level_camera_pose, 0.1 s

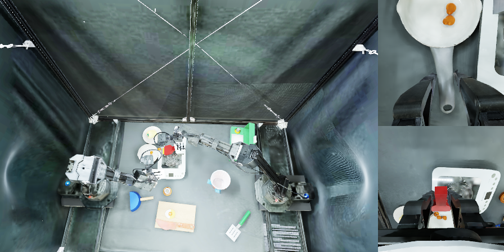R -23 1162 429, -9 100 -2, 5 -1 -100, 22. L -186 1228 312, -15 83 54, 98 8 16, 23. Camera 1263, 2 90 43, 100 -3 0
R494791357491600498505499400022 L453807328485583554598508516023

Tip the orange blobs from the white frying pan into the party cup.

R491790357490600498505499400000 L453807328485583554598508516000
